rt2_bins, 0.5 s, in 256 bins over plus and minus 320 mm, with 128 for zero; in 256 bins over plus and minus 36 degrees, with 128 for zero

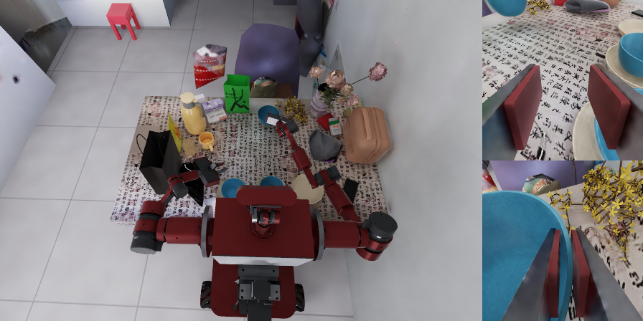R 801 -144 116, 82 -8 -57, -21 -96 -17, 7. L 411 182 164, 48 -76 -44, -84 -53 1, 33. Camera -169 49 1375, 46 3 -89, 3 -100 -2

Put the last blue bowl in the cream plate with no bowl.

0 98 116 158 129 128 108 255 128 128 128 128 128 128 162
